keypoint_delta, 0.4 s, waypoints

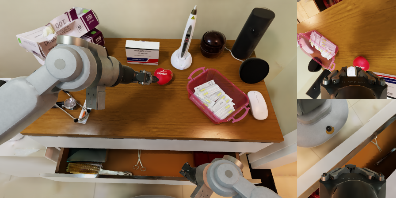R 139 849 128, -27 94 20, -74 -34 59, 0. L 22 513 359, 60 70 38, -79 45 42, 21. Camera 627, 1 87 49, 100 -1 0

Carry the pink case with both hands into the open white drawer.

R499504462501502484501504485 L529504532515502475504506472
